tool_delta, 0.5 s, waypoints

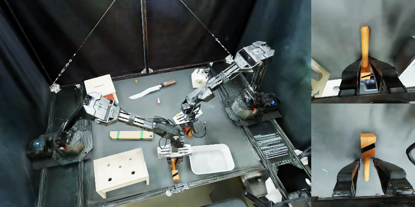R 151 888 536, 0 100 -1, -90 -1 -43, 29. L 78 889 323, 2 98 -17, 100 -1 9, 13. Camera 905, -1 79 61, 100 1 0

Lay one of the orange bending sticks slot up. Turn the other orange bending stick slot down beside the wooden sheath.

R491505458495510506501 L500499502500500500487
